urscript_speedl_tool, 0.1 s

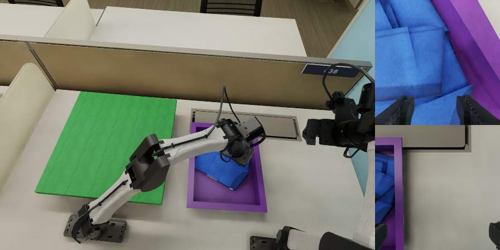R 400 543 328, 4 89 46, 100 0 -8, 81. L 220 776 364, 35 93 11, 75 -21 -63, 33. Camera 858, 2 84 55, 100 -3 0

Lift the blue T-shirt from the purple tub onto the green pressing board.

speedl(in_tool([0.000, 0.000, 0.000, 0.00, 0.00, 0.00]), a=5) # right
rq_move(0) # right
speedl(in_tool([0.031, 0.013, 0.017, -0.06, 0.06, 0.10]), a=5) # left
rq_move(153) # left
